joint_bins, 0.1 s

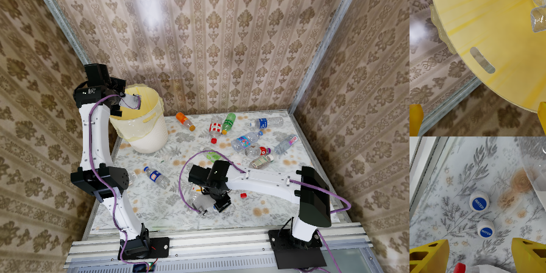R joints 65 104 84 -69 -1 -58, 141 3 116, -2 2 -100, 84 55 0, 53. L joints 8 116 141 -63 -5 111, 517 390 377, 77 19 -61, -64 27 -72, 94. Camera -78 39 823, 62 -1 -78, -5 -100 -3

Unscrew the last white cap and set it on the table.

128 128 130 126 128 128 146 128 127 129 126 128 128 255
